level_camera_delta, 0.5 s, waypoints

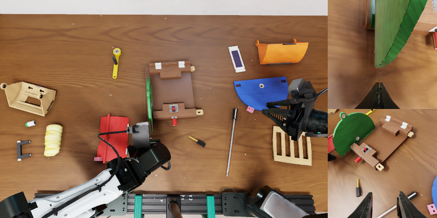R 279 554 186, -70 54 46, 65 22 73, 23. L -43 746 138, 17 76 62, 96 -26 6, 0. Camera 786, 0 95 32, 100 0 0

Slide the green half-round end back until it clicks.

R500500500500500500499 L500499506500500500500
